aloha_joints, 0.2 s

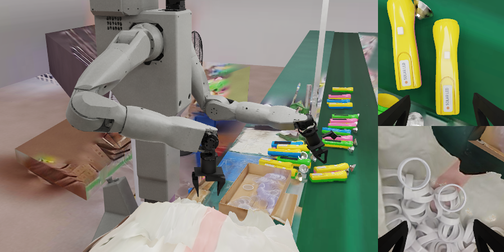R joints -1 -74 33 117 27 -14 71, 366 -373 156, 0 -1 -100, 92 39 -1, 71. L joints 26 3 -9 -64 47 52 -48, 746 213 101, 44 18 -88, 35 -94 -1, 67. Torso joints -205. Base. Head 0 60. Camera 742 -1621 892, -32 88 -34, 94 34 0
[0.461, 0.049, -0.162, -1.122, 0.819, 0.902, -0.844, 0.75, -0.022, -1.291, 0.580, 2.035, 0.464, -0.238, 1.232, 0.79, -0.205, 0.000, 0.000, 0.000, 0.000, 1.044]

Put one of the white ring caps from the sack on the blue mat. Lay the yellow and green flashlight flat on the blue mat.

[0.511, 0.029, -0.171, -0.984, 0.820, 0.848, -0.808, 0.74, -0.049, -1.227, 0.626, 1.942, 0.539, -0.110, 1.214, 0.81, -0.205, 0.000, 0.000, 0.000, 0.000, 1.044]
